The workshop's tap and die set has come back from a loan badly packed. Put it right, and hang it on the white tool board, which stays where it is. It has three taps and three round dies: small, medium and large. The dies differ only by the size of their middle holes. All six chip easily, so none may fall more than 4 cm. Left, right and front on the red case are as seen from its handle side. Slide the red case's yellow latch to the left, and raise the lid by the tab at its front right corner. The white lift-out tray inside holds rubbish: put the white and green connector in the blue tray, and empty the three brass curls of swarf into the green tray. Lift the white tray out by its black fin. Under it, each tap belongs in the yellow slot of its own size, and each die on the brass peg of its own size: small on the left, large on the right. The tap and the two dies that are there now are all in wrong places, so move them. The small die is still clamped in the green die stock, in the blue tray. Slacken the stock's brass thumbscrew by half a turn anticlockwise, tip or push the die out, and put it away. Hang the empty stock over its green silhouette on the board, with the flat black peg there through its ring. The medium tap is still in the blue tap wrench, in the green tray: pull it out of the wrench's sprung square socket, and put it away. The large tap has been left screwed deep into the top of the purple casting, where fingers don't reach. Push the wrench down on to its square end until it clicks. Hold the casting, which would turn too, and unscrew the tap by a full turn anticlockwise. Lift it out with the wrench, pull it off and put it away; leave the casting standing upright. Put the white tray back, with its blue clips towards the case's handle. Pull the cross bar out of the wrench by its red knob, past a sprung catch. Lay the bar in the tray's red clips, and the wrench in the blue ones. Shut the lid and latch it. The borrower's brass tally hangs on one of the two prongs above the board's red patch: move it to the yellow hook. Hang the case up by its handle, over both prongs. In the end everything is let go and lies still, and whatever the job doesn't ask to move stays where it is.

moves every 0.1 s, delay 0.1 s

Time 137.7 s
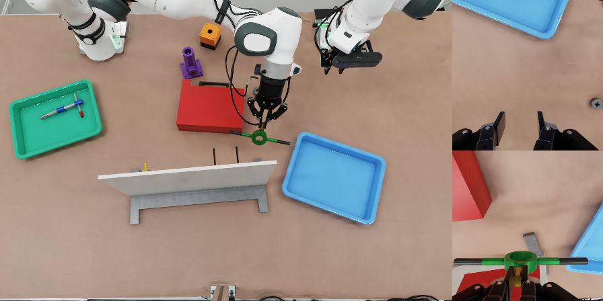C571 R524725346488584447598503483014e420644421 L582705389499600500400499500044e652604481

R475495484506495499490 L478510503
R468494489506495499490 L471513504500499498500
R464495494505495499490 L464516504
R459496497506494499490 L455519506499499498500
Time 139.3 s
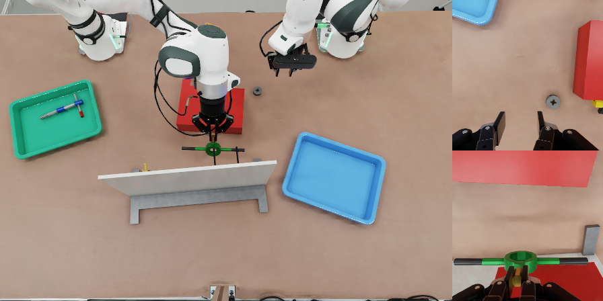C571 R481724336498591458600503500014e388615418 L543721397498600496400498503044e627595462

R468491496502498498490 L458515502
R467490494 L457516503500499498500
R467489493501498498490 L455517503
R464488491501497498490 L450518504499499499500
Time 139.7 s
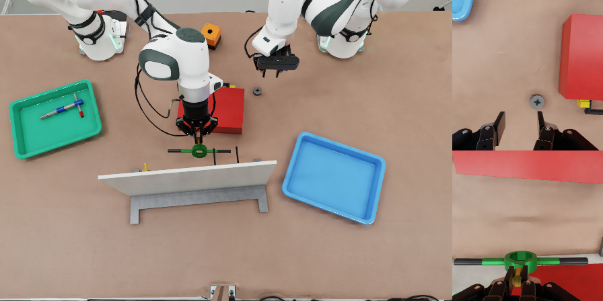C571 R469724334498592460600503502015e382611421 L532725398498600495400499503044e617595457

R471489491501498498490 L458515503
R470488489 L456517503
R470487487501498498490 L455518503499499498500
R467487485501498497490 L450519504
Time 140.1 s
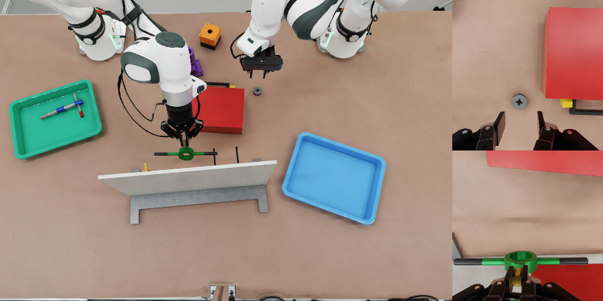C571 R458724331499592461600503504015e377607423 L521729401498600494400499504044e607596453

R474487486500498497490 L457516503
R473486483500498497490 L456517503499499499500
R472486482 L455518502
R470485479 L451519503498499499500
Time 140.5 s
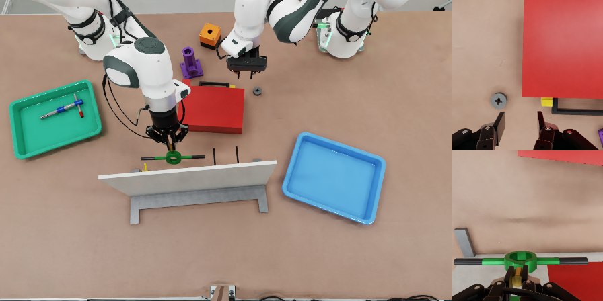C571 R447723327500593463600503506015e373606425 L509734403498600494400499505044e597599450

R477485482 L459516502
R480485483499499498490 L457518502497500499500
R485486485 L458518501497500499500
R488486486 L459517500496500499500
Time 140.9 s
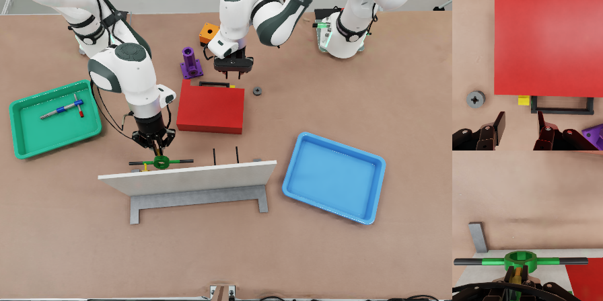C571 R438723323500593463600503507015e370604426 L498738406498600494400498505044e589603447

R490486486499499497490 L462516498496500498500
R494486487499499497490 L469513497496500498500
R498487489499499497490 L474512496496500498500
R502487492 L479511495496500498500
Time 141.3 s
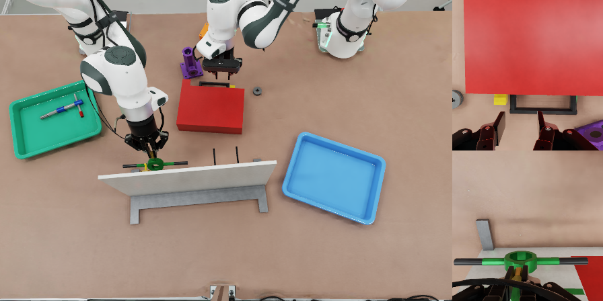C571 R434722321501593464600502508015e369604426 L490742407498600493400498506044e582606446

R505488493 L482509495495500498500
R506487494 L484508495495500498500
R506487493 L485507495495500498500
R506487493 L486507495496500498500
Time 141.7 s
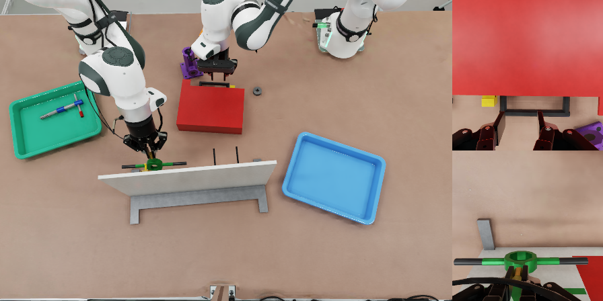C571 R434722321501593464600502508015e369604426 L486744408498600492400499506044e579608445

R504488494 L486507494496500499500
R503492495 L487507494496500499500
R502496496 L489506494496500498500
R502499496 L491505494496500498500
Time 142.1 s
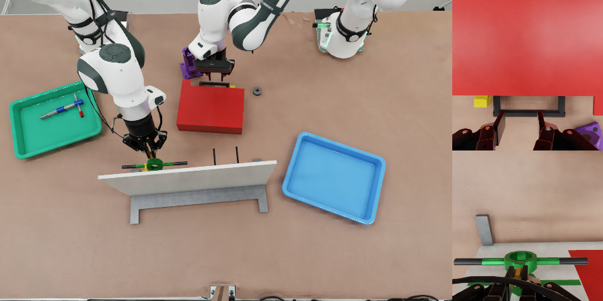C571 R435719320503593463600500508015e369603427 L484745408498600492400499507044e577609445

R502501497 L493503494496500498500
R501502498 L494503493496500499500
R501503498 L495502493496499499500
R501503498 L495502493496499499500
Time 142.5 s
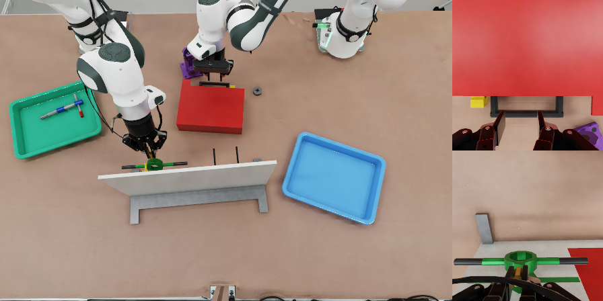C571 R435718320503593462600500508015e369603427 L484745408498600491400499507044e576610445

R501503498 L495502494497499499500
R501503498 L497502496
R501503498 L499502497
R501503499 L501501498
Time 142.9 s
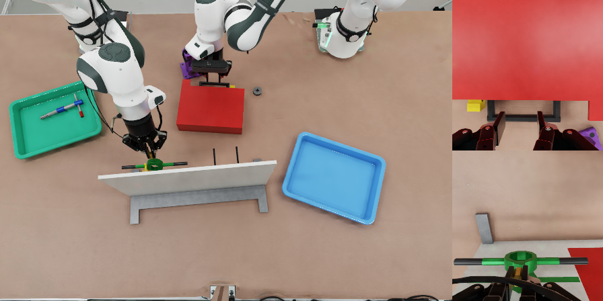C571 R435718320503593462600500508015e369603427 L482746407499599488400499507044e575611445

R501503499 L502499499
R501503499 L502498500
R501502499 L502498501
L502498501
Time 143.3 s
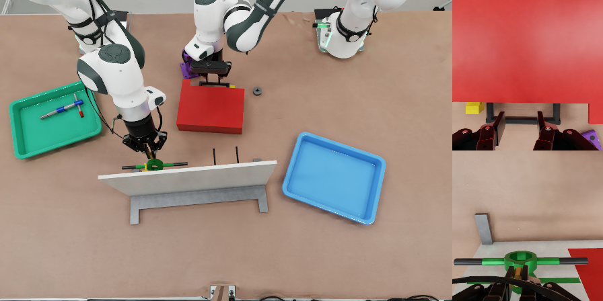C571 R435719319503593463600500508015e369604427 L482746406499599488400499507044e574611445

L502498501
L502498501
L502498501
L501498501
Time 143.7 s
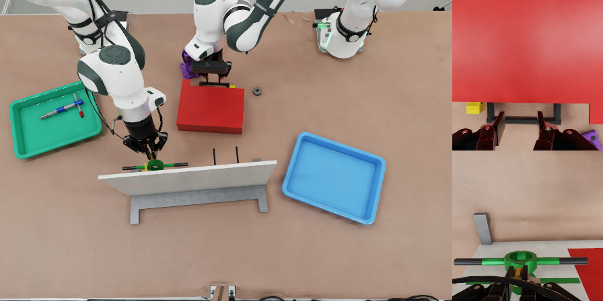C571 R435719319503593463600500509015e369604426 L482746406499599488400500506044e574611445

L501498501
L501498501
L501498501
L501498501
L501498501
L501498501
L501498501
L501498501
L501499501
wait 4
R499499498 L505505500
R500499495 L508510500
R500499493 L508515499
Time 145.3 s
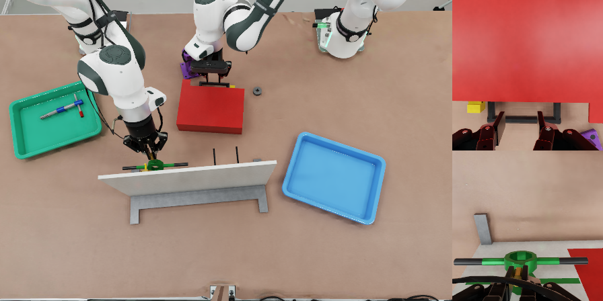C571 R435719319503593463600500508015e369604426 L483746407500599488400500507044e574611445

R501500491 L506519497
R501501490 L502521495
R502503489 L498524493
R503505488 L496526492
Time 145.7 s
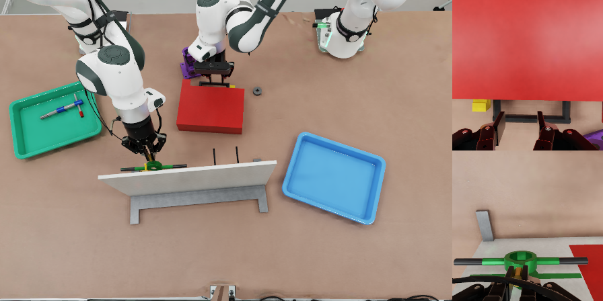C571 R434718317502593462600501508015e369604426 L486749408501599489400502507044e574611445

R504506488 L495528492
R505506486500498500490 L494528493
R505506486 L494528493
R505507486499499500490 L494526493
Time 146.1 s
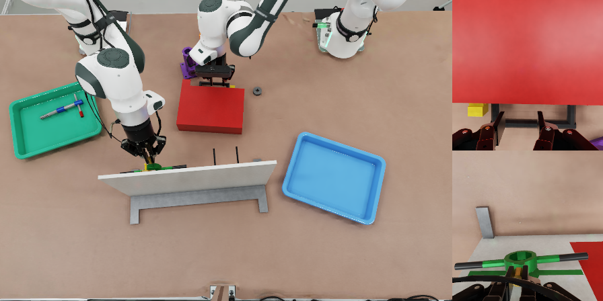C571 R434718315503593463600501508015e369605424 L486754407501599489400502507044e572613444

R504507488 L493524493
R504507489498499500490 L493522492
R504508489496499500490 L493518492
R504508488495500499490 L493514492
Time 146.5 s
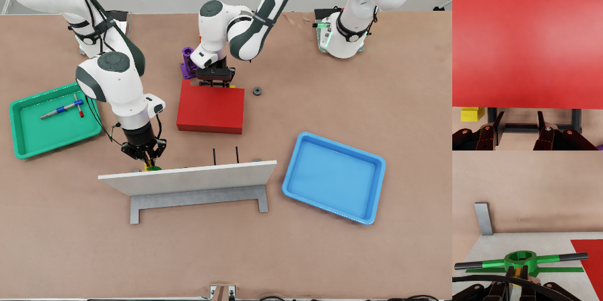C571 R434718313502592462600502509015e369606423 L486757407501599489400502507044e570614444

R505510490496500498490 L492512492
R505512492497501498490 L492511493
R505511494498501498490 L492511493
R506509495 L492511493
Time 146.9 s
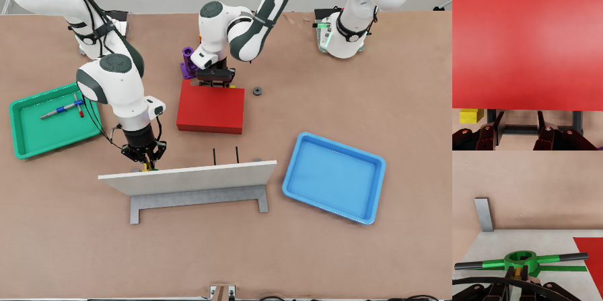C571 R435720311502591459600502510015e369606422 L486758407500599489400501507044e570615443

R505507495 L493511494
R504506495 L494509495
R503506494 L495505497
R503506494 L497501498
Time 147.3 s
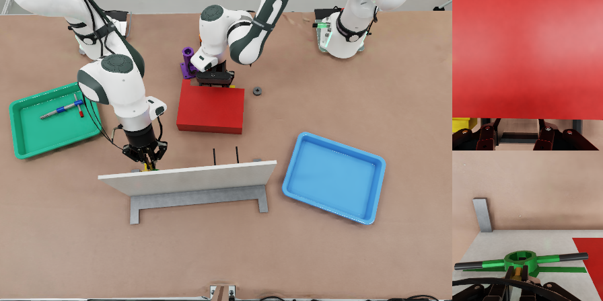C571 R435720311502591459600502509015e370607421 L485761406499599488400500507044e568616443

R503506495 L498498499
R502505496 L500496500
R501505498 L502497500
R501505498 L503498501
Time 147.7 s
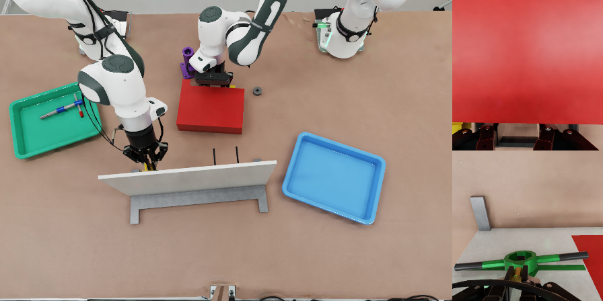C571 R435720310502591458600501509015e370607421 L484761405499599488400500507044e567617442

R501505498 L503498501
R501505498 L503498501
R501505498 L503498501
R501505498 L503498501
R501505498 L503498501
R501505498 L503498501
R501505498 L503498501
R501505498 L503498501
R501505498 L503498501
R501505498 L503498501
R501506499 L503498501
R501506499 L503498501
R501506499 L502498501
R501506499 L502498501
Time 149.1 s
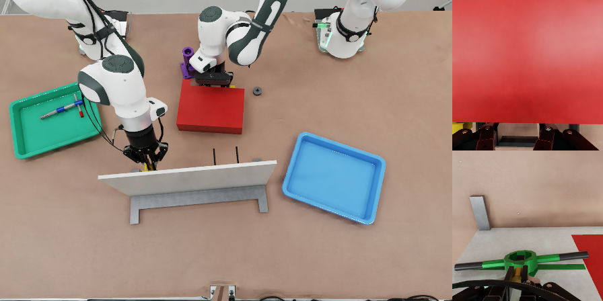C571 R436720310502591458600501508014e370607421 L484761405499599488400500507044e568617442

R501506499
R501506499
R501506499
R501506499
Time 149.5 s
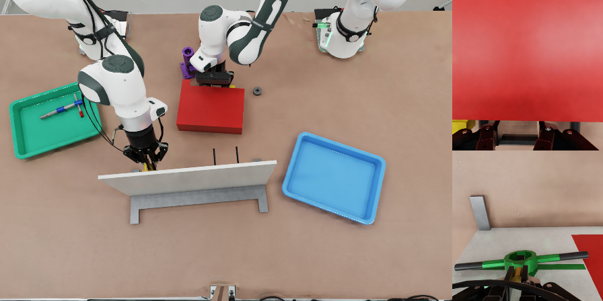C571 R436720310502591458600501508014e370607421 L485760406499599488400500507044e568616443

R501506499 L505501499500503500500
R501506499 L511501498500505500500
R501506499 L516501497500507500500
R501506499 L519500496500509501500
R501506499 L521500496500510501500
R501506499 L522500496501510501500
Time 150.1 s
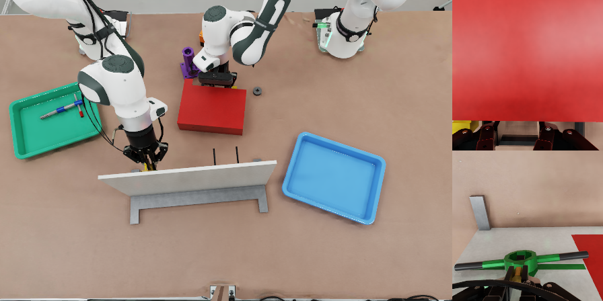C571 R436720310502591458600501508014e370607421 L489761405500599488401501513044e570615442

R501506499 L522500495501511501500
R501506499 L521500494501512501500
R501506499 L520500494500513502500
R501506499 L520500494500513502500
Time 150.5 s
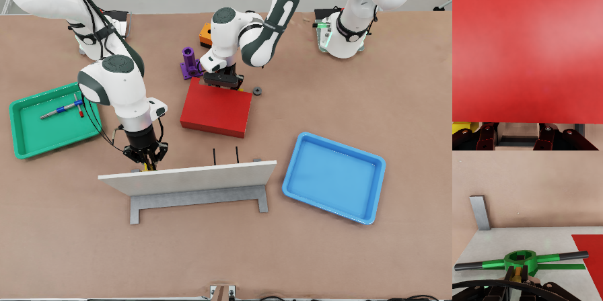C571 R436720310502590458600501508014e370607421 L495760403499599488403502523044e573613441

R501506499 L520500494501513502500
R501506499 L520500493501513501500
R501506499 L514499495501510501500
R501506499 L512499494500509501500
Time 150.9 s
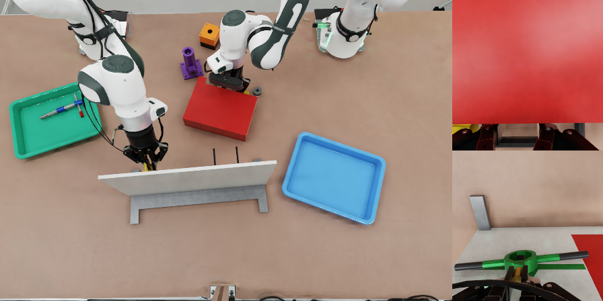C571 R436720310502590458600501508014e370607421 L501761401498599489406502533044e576611440

R501506499 L509499495500509502500
R501506499 L508500496500509502500
R501506499 L507500496501507502500
R501506499 L507500496501506502500
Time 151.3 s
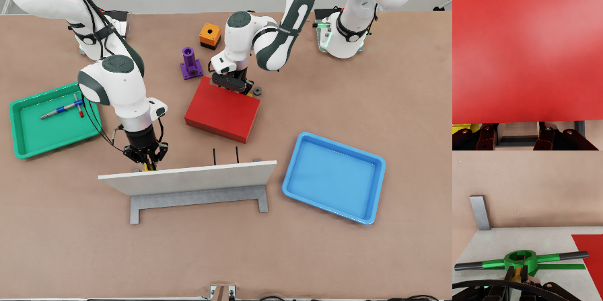C571 R436720310502590458600501508014e370607421 L504760399497599489408502540044e578610439

R501506499 L507500495500506502500
R501506499 L508500495500507502500
R501506499 L508500495500507501500
R501506499 L506500496500505501500
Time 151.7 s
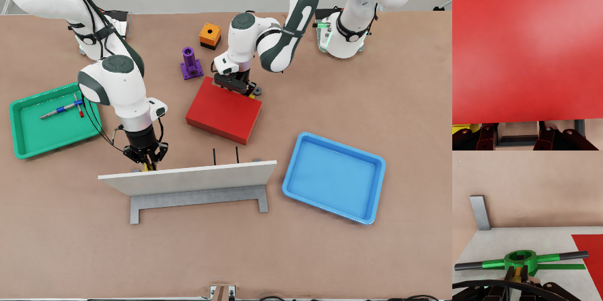C571 R436720310502590458600501508014e370607421 L506761398496599489410501544044e579610439

R501506499 L503500497500504501500
R501506499 L501500498501503502500
R501506499 L500500498501502502500
R501506499
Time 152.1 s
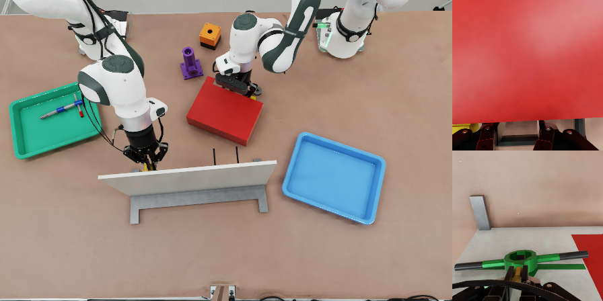C571 R436720310502590458600501508014e370607421 L507761398496599489411502546044e580609438

R501506499
R501506499
R501506499
R501506499
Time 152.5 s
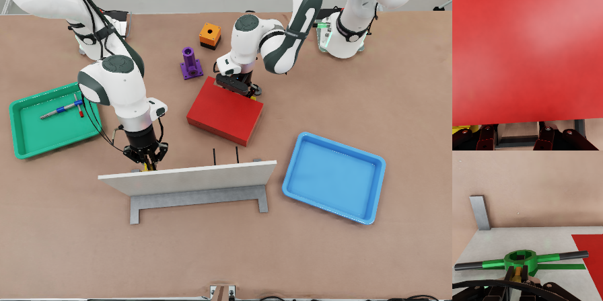C571 R436720310502590458600501508014e370607421 L507761397495599489412500547044e580609437

R501506499 L499499501
R501506499 L499499502
R501506499 L499499502
R501506499 L499499502
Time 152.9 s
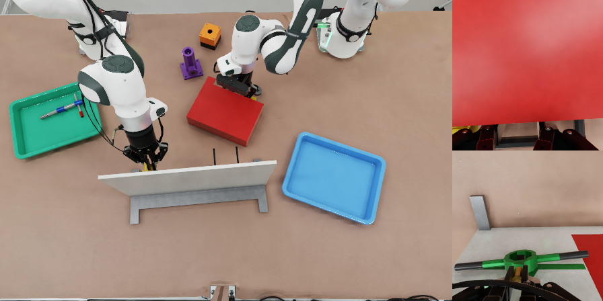C571 R436720310502590457600501508014e370607421 L507761397494599490412500547044e581609437

R501506499 L499499501
R501506499
R501506499
R501506499
R501506499
R501506499500499499515 L496497502500497500500
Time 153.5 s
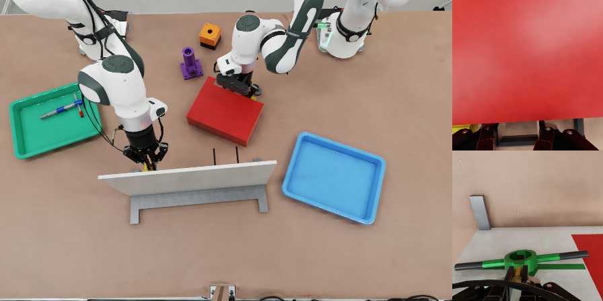C571 R436720310502590457600501508014e370607421 L507760397494599490412500547044e581609438

R501506499500499499515 L494494504500494500500
R500500502501500499515 L494485504499493500500
R500493506501500500509 L495477504499494499500
R500485510 L498470504499495498500
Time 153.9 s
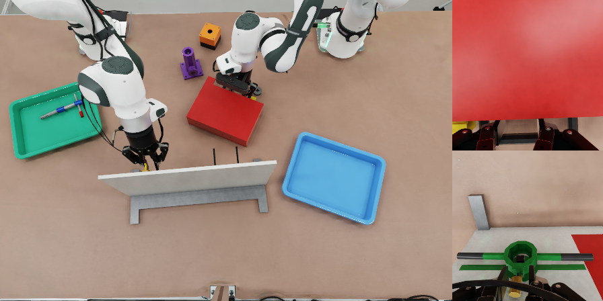C571 R436721310503590457600501509029e370607420 L505758398493599490410499544044e582608439

R499478514 L500465503500496498500
R497474528 L506463500501497498500
R494470542 L512464498502498498500
R494474555501503500515 L524473492504499497500
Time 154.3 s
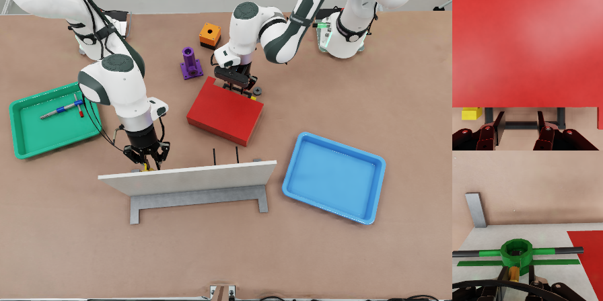C571 R439716312505590457600498509029e370605424 L506746399494599491409499541044e589604443

R494479565501507500515 L534481487506500496500
R494485567501510499515 L539488484507500495500
R499492567501515497500 L537498484506500495500
R504497564500518496500 L533505486506499496500
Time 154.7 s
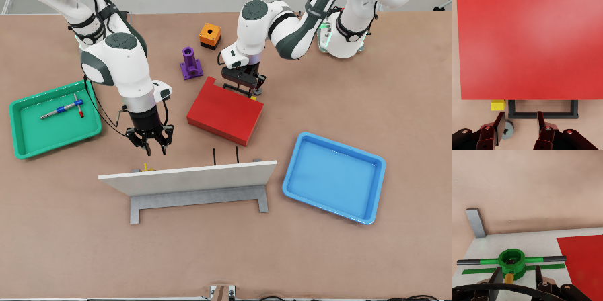C571 R441713324505590456600496502044e370602432 L515743394497600496409499542044e594601444

R504499555500517496500 L525508491504499497500
R504499553499518497500 L516507495503500498500
R502497551498519497500 L508504497
R500495547498518498500 L502501498
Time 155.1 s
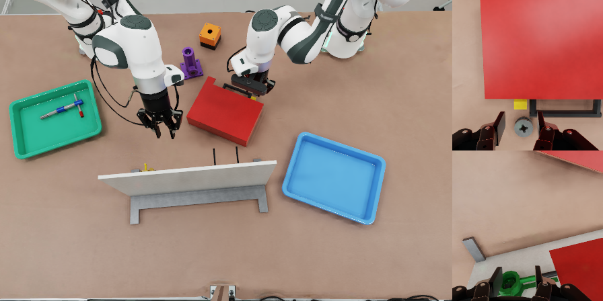C571 R448715337504590457598488483044e371600438 L522745393499600500409499541044e596601443

R499492550497518498500 L500500498
R498489551496518498500 L500500497
R496488549496517498500 L500500497
R494487551495518498500 L500500498
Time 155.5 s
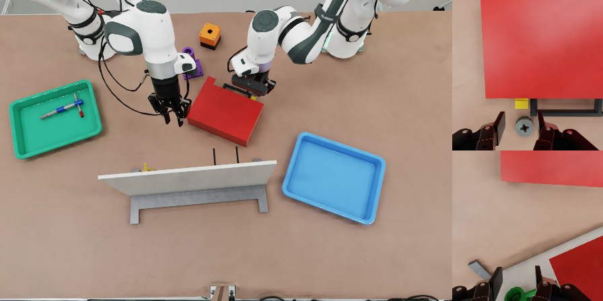C571 R453715350502590456592482467044e372599444 L522745393499600500409499541044e596601443

R493487552495519498500 L499500498
R492487550495518498500 L499500498
R492486551495518498500 L498499498
R491486552495519497500 L498500498
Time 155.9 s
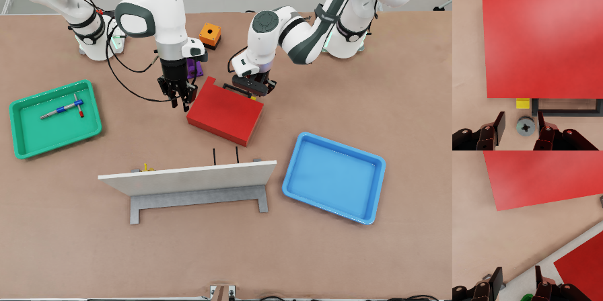C571 R458713362499588453584475452044e373597451 L522745392500600500409500541044e596601443

R490487549495519497500 L498500499
R490487551495520497500
R490487552495520496500
R489489548495519497500
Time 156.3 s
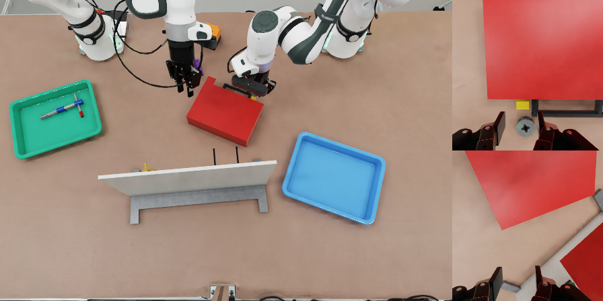C571 R462711375496587451572468439044e372597458 L522744392500600500409500541044e596601443

R489489549494519496500
R489490550494521496500
R487492544495518497500
R489493545494519496500
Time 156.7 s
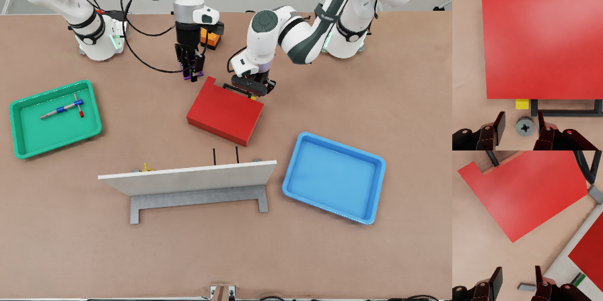C571 R465709388493585448558461428044e372597463 L522744392500600500409500541044e596601443

R491494545493521495500
R490494537494518496500
R493496538493520496500
R496499539492522495500
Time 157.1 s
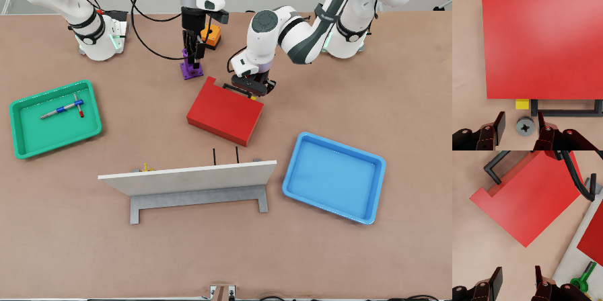C571 R467708401489582445538452421044e373597466 L522744392500600500409500541044e596601443

R500505540490524494500
R505513539490524493500
R509525533491524493500
R513535527493524492500
